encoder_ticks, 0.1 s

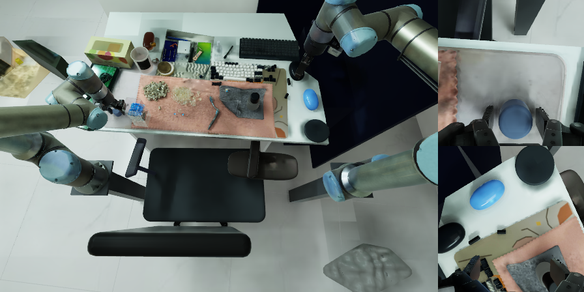R joints 108 -92 103 -102 -90 -41, 409 -320 244, 0 1 -100, -86 51 0, 87. L joints 55 -95 146 -142 -91 -34, 328 524 13, 0 0 -100, 0 100 0, 56. Camera -176 15 957, 33 0 -94, 1 -100 0
3273,1005,3223,884,1021,1584,87,2676,966,3710,436,1017,1662,56

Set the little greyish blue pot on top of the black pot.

3273,1005,3223,884,1021,1584,88,2677,966,3710,436,1017,1663,14
